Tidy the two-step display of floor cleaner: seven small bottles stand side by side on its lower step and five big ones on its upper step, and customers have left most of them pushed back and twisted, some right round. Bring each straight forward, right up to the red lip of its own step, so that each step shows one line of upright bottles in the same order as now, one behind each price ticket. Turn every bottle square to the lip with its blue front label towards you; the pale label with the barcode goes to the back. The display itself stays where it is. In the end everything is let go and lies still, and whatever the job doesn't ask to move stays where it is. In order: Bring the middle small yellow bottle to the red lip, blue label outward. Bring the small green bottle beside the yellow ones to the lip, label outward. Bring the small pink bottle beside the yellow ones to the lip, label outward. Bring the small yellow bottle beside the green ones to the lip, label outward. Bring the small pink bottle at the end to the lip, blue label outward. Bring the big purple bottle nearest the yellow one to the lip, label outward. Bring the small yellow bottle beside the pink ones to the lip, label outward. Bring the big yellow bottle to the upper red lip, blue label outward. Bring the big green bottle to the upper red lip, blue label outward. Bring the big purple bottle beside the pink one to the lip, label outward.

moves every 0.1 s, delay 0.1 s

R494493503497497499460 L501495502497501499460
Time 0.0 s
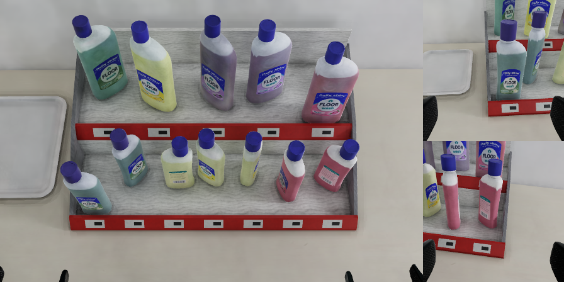C561 R569697298494529596600494507100 L427694298505526596600502494099

R488485505495494498460 L503491503494501498460
R480476511493490497471 L505484508491501497471
R475470516492487497490 L507479511490501497490
R473470519492487497500 L507478513490502497500
R472472523493487497500 L509479517490501498500
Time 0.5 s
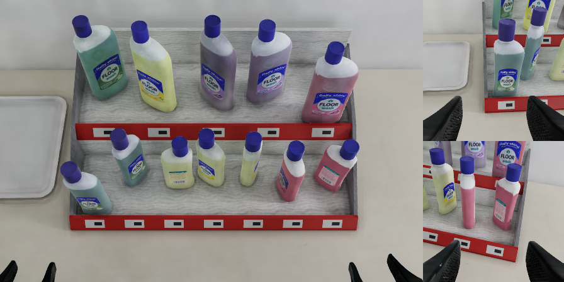C561 R563690301484538591598494519057 L429691301507536593600500493056

R472476526493487497500 L510480520489501497500
R472478528493487497500 L511480523489500497500
R480483521496490498500 L508485517493499498500
R478486523496490498500 L509488519493499499500
R477489526496490498500 L510489522493498499500
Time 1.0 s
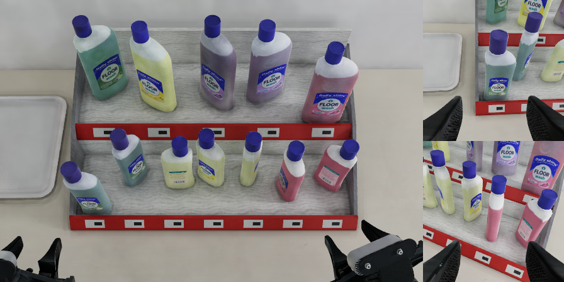C561 R553682310472546584593493535057 L432684307509548587600495492056

R473488531495489497500 L511487526492498500500
R480490523497491498500 L508489520495498500500
R478493523497491498500 L509491521495498500500
R474495526496490498500 L511493523494498501500
R470495532496489498500 L514492528494498501500
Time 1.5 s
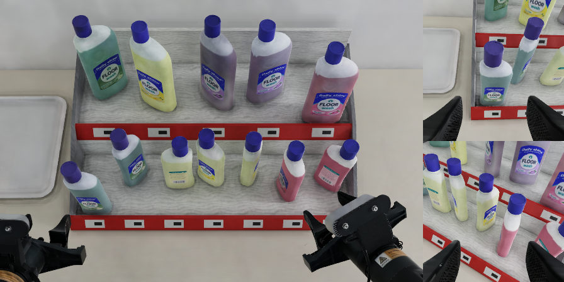C561 R543678321463553576588493548057 L436681317507557582600495495056

R478496523497491498500 L510493521496498500500
R477499523497491499500 L511495521496498500500
R474501525497490499500 L513497523495498501500
R469501530497489498500 L516496527495498501500
R476500522498491499500 L511497520496498501500
